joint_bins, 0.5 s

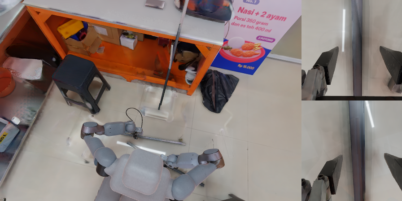R joints 5 53 -112 107 64 -33 19, 191 -167 60, 1 7 -100, 99 -15 0, 60. L joints 23 -42 56 -88 -17 37 30, 342 167 59, 3 -21 -98, -98 -17 1, 60. Camera 5 -3 1787, 39 9 -91, 33 -94 5

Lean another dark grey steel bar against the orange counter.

128 128 128 128 128 128 128 152 134 122 129 138 126 123 120 135
